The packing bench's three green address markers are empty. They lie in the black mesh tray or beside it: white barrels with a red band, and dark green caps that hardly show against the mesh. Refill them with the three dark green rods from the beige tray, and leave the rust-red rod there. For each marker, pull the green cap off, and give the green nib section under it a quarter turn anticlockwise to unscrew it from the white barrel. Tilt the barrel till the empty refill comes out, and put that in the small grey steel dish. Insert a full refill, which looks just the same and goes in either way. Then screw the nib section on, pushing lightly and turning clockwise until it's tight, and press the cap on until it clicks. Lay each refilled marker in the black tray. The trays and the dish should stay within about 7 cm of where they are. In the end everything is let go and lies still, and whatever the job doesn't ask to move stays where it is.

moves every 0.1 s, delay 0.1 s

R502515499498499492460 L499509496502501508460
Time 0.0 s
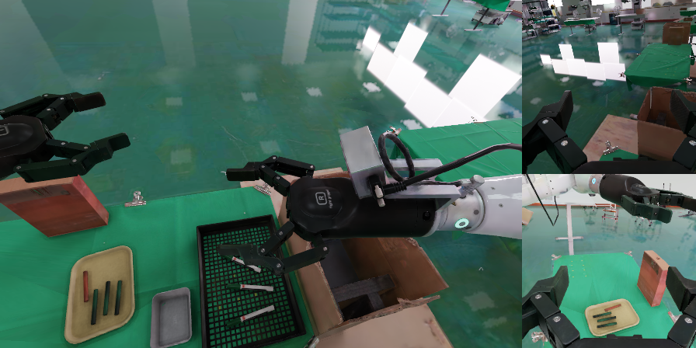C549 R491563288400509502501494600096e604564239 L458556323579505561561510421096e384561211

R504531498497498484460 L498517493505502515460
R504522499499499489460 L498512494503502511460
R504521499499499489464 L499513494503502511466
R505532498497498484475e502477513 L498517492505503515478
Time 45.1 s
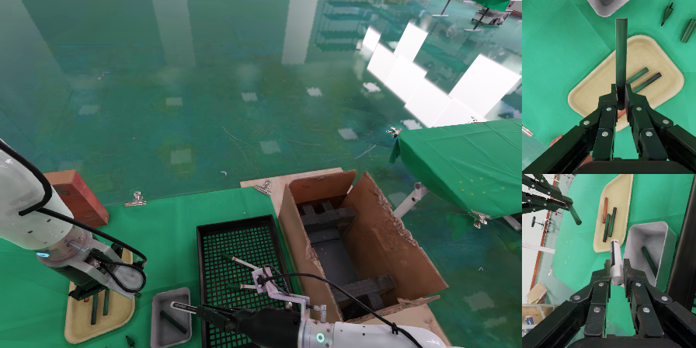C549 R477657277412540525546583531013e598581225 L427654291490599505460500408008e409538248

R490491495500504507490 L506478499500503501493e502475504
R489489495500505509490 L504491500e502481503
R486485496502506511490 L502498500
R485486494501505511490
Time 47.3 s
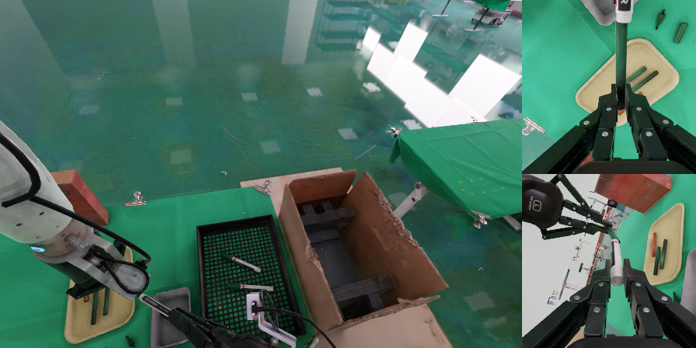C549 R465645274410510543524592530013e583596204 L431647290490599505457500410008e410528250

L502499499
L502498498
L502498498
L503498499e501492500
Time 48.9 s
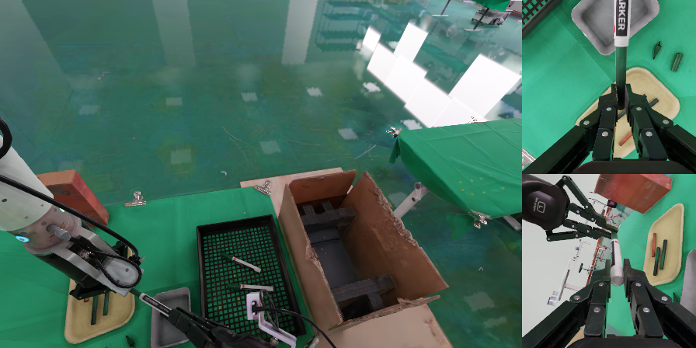C549 R465645274410510543524592530013e583596204 L436649287508600496456500410008e408531249

hold
L508500495
L516499492
L519498492
L518497493
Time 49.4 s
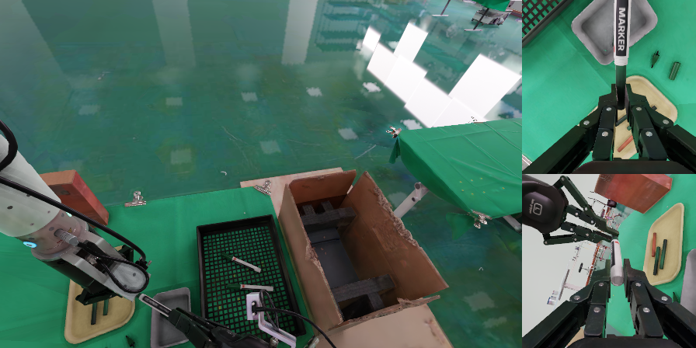C549 R465645274410510543524592530013e583596204 L440649285509600495457499410008e408531249

L511498496501501500519
L502499500501501500519
L497500502501500500514
L498500502
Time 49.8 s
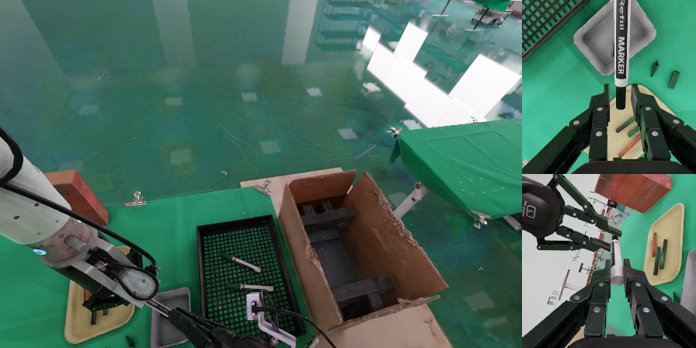C549 R465645274410509543524592530013e583596204 L445649283509600496456500410024e408530249

hold
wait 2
R510500496 L486503505
R520499491 L472506510500501500500
R524500492 L469508510
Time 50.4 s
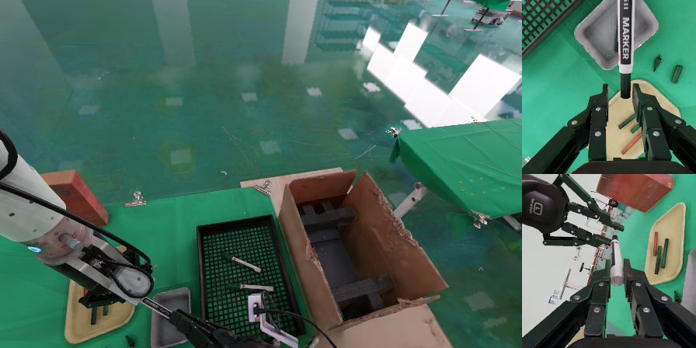C549 R467644272410509542524592531013e584596203 L440649285509600497455501411025e407531248

R514500496 L483518497500501501500
R505500500 L492528486500503502500
L494529483500505502500
R502500502 L494528485501505502500
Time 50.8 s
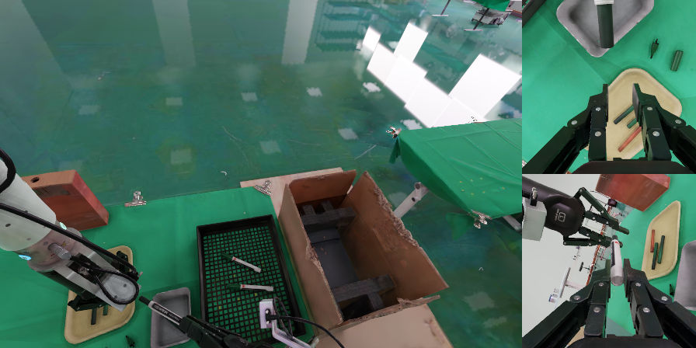C549 R471644270410509542524592530013e587594201 L433657284507600497452500413025e405536246

R502500502 L495531483501505501500
R502501501 L496530482501504501500
R501501501 L495529483501504502500
L496530483501505502500
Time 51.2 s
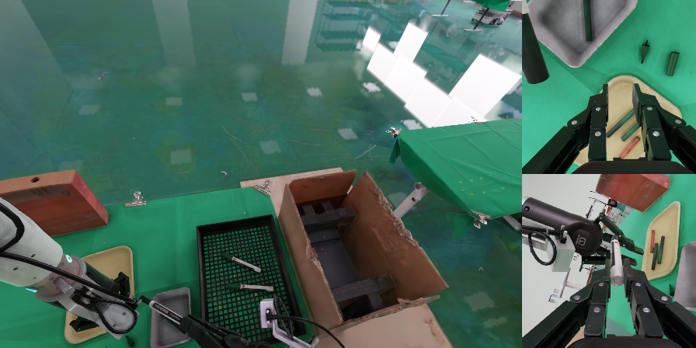C549 R472644270410509542524592530013e587594201 L431669278504600498446501416025e401542243

L496528484500504502500
L498517490
L499513493501502501500
L499514492501503500500
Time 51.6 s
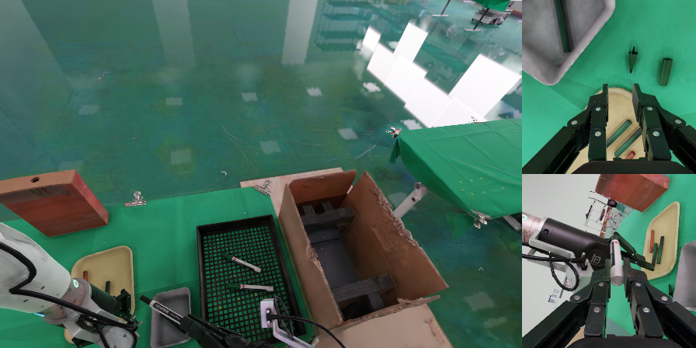C549 R472644271410509543524592530013e587594201 L430679273502600499442500419025e401547241

L498515489500503500500
L498511493
L499509495500501501500
L498508496
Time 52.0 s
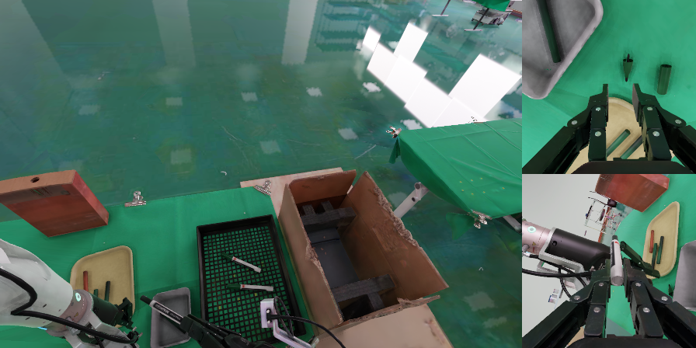C549 R472644271410510543524592530013e587594201 L429684270501600500439501421025e400550239

L500507495500501500500
L500507495500501500500
L499507495500501501500
L499506496
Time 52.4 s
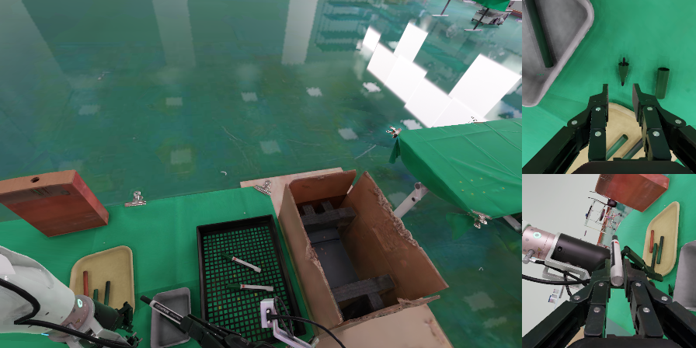C549 R472644271410510543524592530013e587594201 L429686268501600500438500422025e400551238

L501503498
hold
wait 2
L500512499500501500500
L500522498500502500500
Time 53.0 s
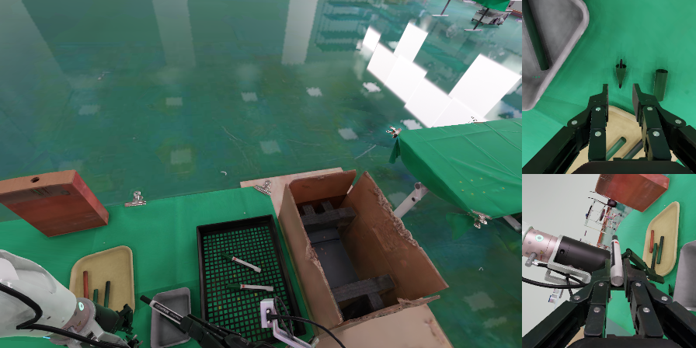C549 R472644271410510543524592530013e587594201 L429688268500600500437500422025e401552238

L500521497
L500515499
L500509501
L500505500
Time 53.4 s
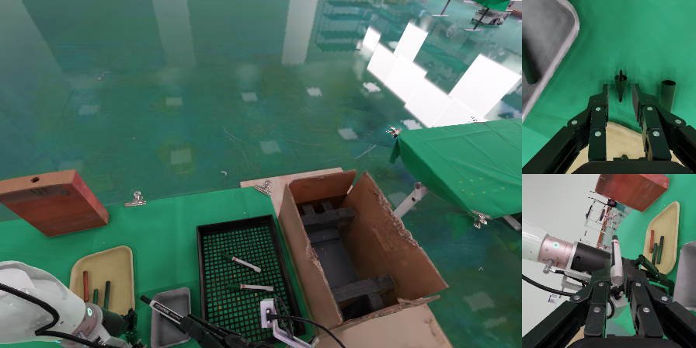C549 R472644271410510543524592530013e587594201 L429695267500600500436500423025e403557238

L500502500500500500475
L500501500500500500475
L500501500500500500486
L500501500500500500492
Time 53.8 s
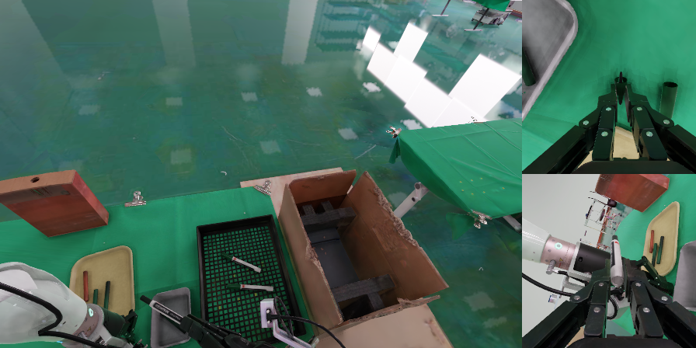C549 R472644271410510543524592530013e587594201 L429696267500600500436500423009e403557238

L500500500500500500492
L500500500500500500492
L500486502
L500471504500499500492
L498465507
L498468513500496500492
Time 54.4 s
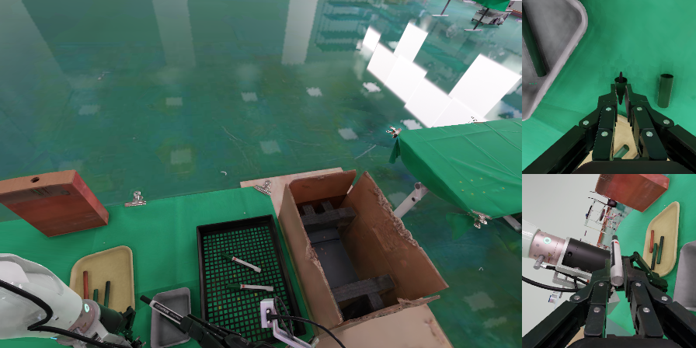C549 R472644271410510543524592530013e587594201 L429689268500600500436500423009e402553239

L499471520500493500492
L500472524500493500492
L501472523500493500492
L501472523500493500492e507489508
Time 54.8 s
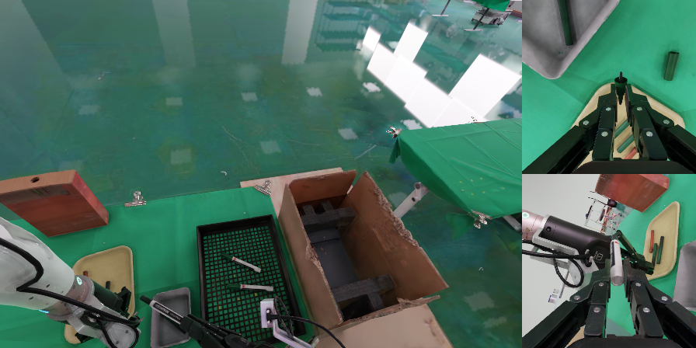C549 R472644271410510543524592530013e587594201 L429677276500600500443500418009e402546242

L501473523500493500492e508490508
L501472521500494500492
L502471521500494500492
L502473519500494500492
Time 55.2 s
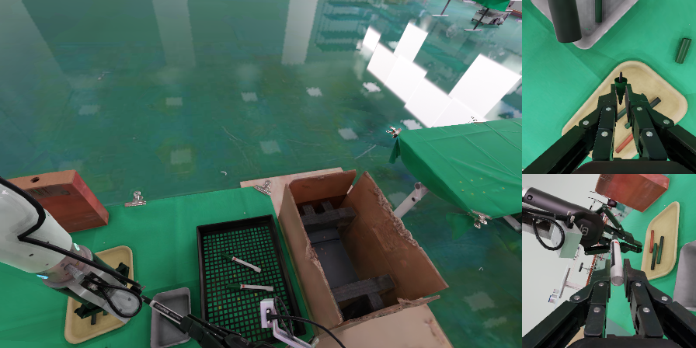C549 R472644271410510543524592530013e587594201 L429666285500600500452500412009e406541246

L502483511500496500492
R495500502 L503485503
R490500504 L504483499
R489500504 L505482501
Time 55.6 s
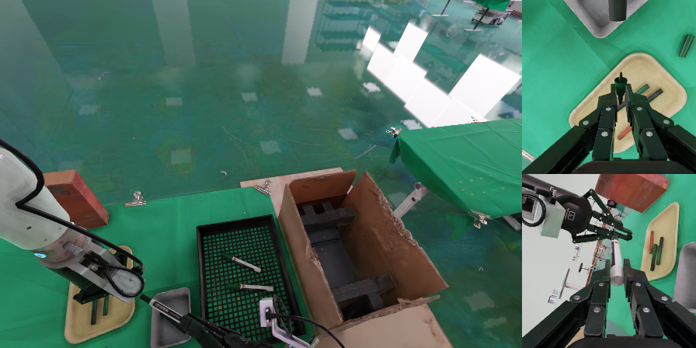C549 R471645272410510543524592530013e587594202 L430659289500600500456500410009e408537248

R490500502 L503486499
R492501501 L502489499
R493501500 L502491499
R494502500 L502491500
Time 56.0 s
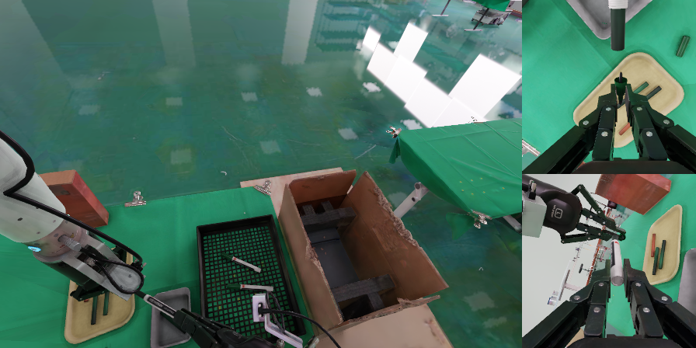C549 R468644273410509543524592531013e585595203 L431654289500600500456500410009e408534248

R494502500 L502491499
R494502500 L502491499
R495501500 L501492499
R497501499 L500495500
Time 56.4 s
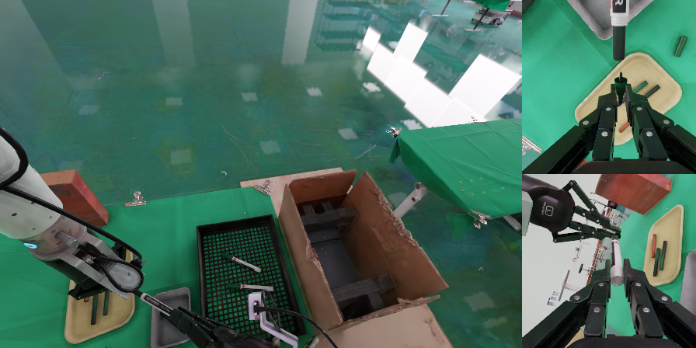C549 R466645274410509543524592530013e583596204 L432651289500600500456500410009e408532249

R498501498 L500498500
R498500498
R499501498
R499501498
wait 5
L510498496500501500492
L519496492501503500492
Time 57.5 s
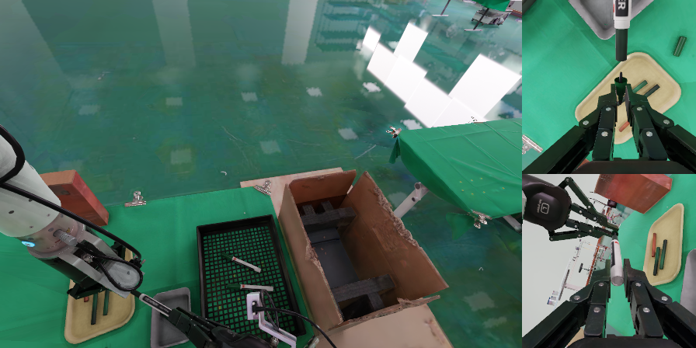C549 R465645274410509543524592530013e583596204 L433650289500600500456500410009e408531249

L523497490501503500492
L521498491
L516499494
L512499496
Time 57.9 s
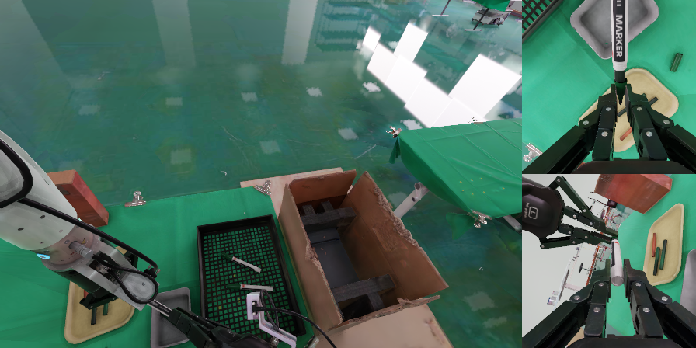C549 R465645274410509543524592530013e583596204 L441648285500600501454501411009e409530249

L508499497
L506500497
R500500500480501509490 L506500497e504494503
R500500500460503518490 L507500497e505494503
